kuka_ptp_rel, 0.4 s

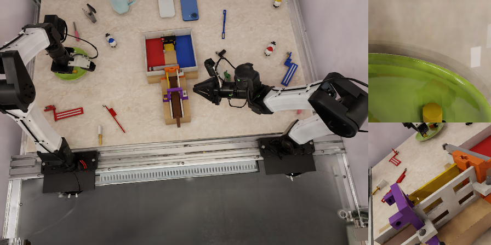R joints 44 85 22 42 -28 20, 211 -82 110, 26 92 -30, 78 -39 -48, 15. L joints -2 114 79 -54 -7 97, 369 411 23, 2 13 -99, -99 14 0, 12. Camera -143 -11 912, 28 -2 -96, -8 -100 0

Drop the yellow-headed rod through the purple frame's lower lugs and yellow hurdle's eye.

R: PTP_REL {A1 5.87, A2 -9.71, A3 6.99, A4 -27.14, A5 10.38, A6 -5.80}
R: GRIP(14.5)
L: PTP_REL {A1 -1.07, A2 -3.03, A3 4.57, A4 -5.38, A5 2.62, A6 -4.64}
L: GRIP(0.4)
